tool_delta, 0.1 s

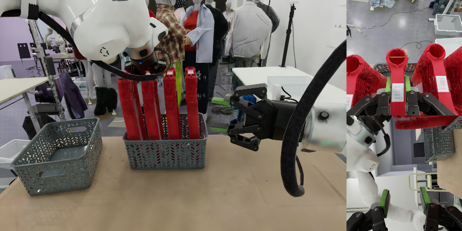R 80 192 407, -92 0 39, 0 100 0, 49. L -92 187 719, 3 71 70, 100 0 -4, 20. Camera 507, -2 42 91, 100 5 0

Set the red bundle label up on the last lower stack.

R500500500500500500501 L497500503500501500481
